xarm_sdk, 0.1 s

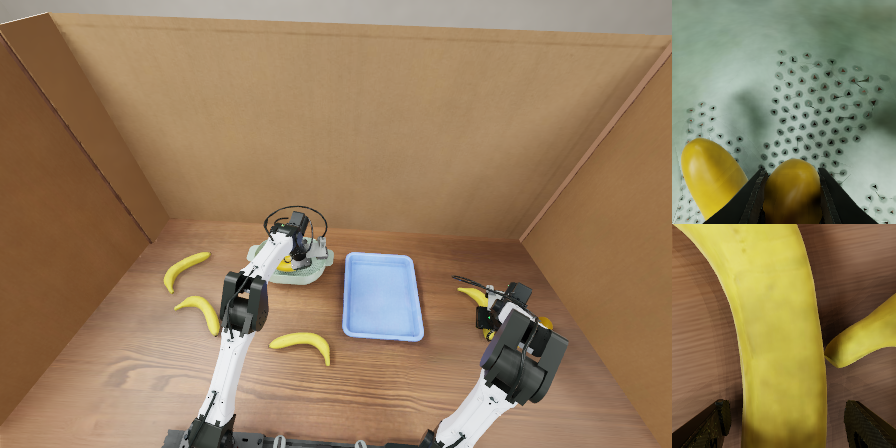R 377 -523 20, 34 -24 -91, -22 -96 17, 57. L 546 111 60, 27 -18 -95, -94 -26 -21, 25. Camera -49 -19 901, 69 3 -72, 6 -100 2
right.set_servo_cartesian([377.3, -523.3, 20.5, 169.4, -22.5, -8.8])
right.set_gripper_position(531)
left.set_servo_cartesian([546.0, 111.2, 60.4, -167.2, -13.9, -77.6])
left.set_gripper_position(234)

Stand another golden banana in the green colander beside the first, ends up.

right.set_servo_cartesian([380.5, -524.1, 23.6, 169.1, -23.0, -8.4])
right.set_gripper_position(532)
left.set_servo_cartesian([546.3, 111.2, 51.3, -168.1, -13.6, -77.6])
left.set_gripper_position(0)
